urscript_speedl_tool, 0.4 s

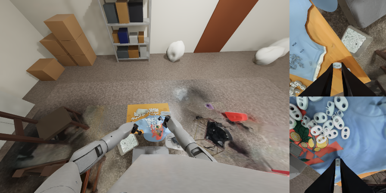R 234 1053 245, -3 100 -5, 61 5 79, 11. L -139 1056 192, 2 100 0, -57 1 -82, 20. Base. Camera 1072, -1 84 54, 100 2 0

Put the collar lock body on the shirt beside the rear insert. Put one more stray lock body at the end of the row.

speedl(in_tool([-0.001, -0.005, 0.004, 0.01, -0.01, 0.00]), a=5) # right
rq_move(236) # right
speedl(in_tool([0.002, -0.001, 0.002, 0.00, 0.00, 0.00]), a=5) # left
rq_move(212) # left
set_base([0.000, 0.000, 0.000])
